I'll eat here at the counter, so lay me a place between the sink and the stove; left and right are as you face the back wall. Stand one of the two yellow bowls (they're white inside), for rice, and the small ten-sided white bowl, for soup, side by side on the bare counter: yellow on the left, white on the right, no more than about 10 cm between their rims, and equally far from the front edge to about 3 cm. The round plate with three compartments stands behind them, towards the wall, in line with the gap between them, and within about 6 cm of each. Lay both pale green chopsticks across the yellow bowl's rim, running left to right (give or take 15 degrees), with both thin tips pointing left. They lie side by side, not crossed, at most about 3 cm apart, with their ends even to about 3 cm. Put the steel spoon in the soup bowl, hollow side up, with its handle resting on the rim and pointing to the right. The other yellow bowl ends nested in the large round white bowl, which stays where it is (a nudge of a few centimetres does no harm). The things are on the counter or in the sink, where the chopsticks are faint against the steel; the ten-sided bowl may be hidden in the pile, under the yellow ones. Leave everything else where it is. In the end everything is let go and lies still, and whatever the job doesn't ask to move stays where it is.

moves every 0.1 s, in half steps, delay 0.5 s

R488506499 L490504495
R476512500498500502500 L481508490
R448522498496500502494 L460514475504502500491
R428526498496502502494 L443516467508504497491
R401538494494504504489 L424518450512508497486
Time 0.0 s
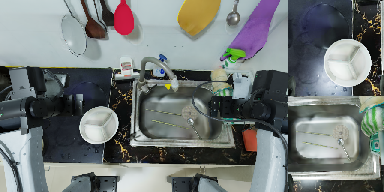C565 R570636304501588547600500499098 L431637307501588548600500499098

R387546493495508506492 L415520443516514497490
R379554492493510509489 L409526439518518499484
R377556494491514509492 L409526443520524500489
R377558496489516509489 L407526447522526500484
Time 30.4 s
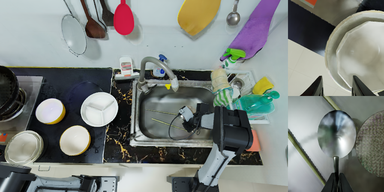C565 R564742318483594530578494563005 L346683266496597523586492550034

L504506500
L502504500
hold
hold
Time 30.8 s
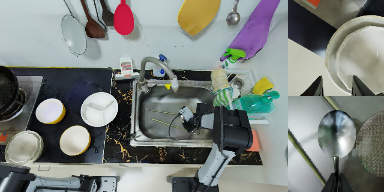C565 R564742318483594530578494563005 L347683266496597524584490553034

hold
hold
L502508502500502500495
L504516502500502500495
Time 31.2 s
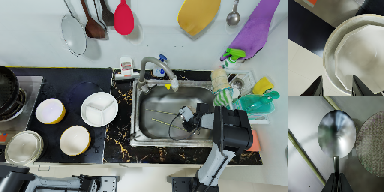C565 R564742318483594530578494563005 L347683266498597524584489553034

L510536503500502500495
L516554505
L522558502
L520548504
L518544504
L518546504
L520540504
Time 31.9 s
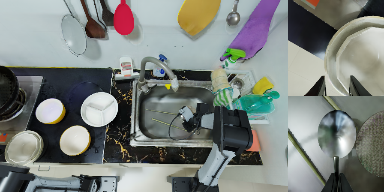C565 R564742318483594530578494563005 L347688266497597524584490553027

L518532504
L516524503
L514518503
L512516501498502496494
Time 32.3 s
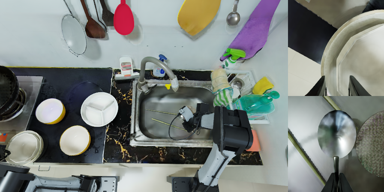C565 R564742318483594530578494563005 L347695266497597524584490553027

L512516501498502496494
L510516499498502496492
L508516499498502498494
L506514500498502498492
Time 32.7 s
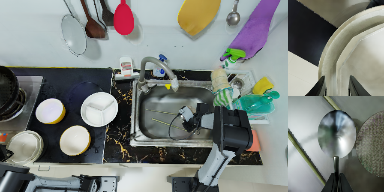C565 R564742318483594530578494563005 L348697266497597524584490553027

L506514500498502498495
L506514501498504498486
L506512501498504498488
L506510501
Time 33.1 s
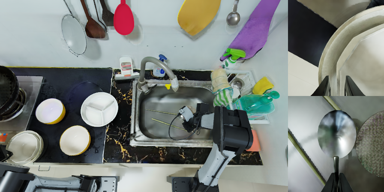C565 R564742318483594530578494563005 L348697266497597524584489553017

L506510501
L506510501
L492490503500502504498
L480472506501502508497
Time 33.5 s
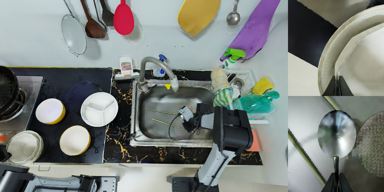C565 R564742318483594530578494563005 L348698266498597524584489553004

L476452506501502510498
L474432506501502512498
L480416506503502512497
L486412505503502512497
L488416505503502512497
L490418505503502512497
L504444502502502506498
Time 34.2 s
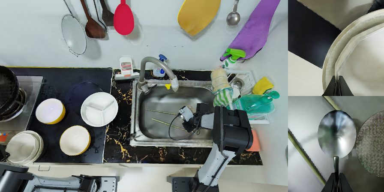C565 R564742318483594530578494563005 L346695266497597523584490553004

L520470498502502498498
L518478499
L510478503
L506478503
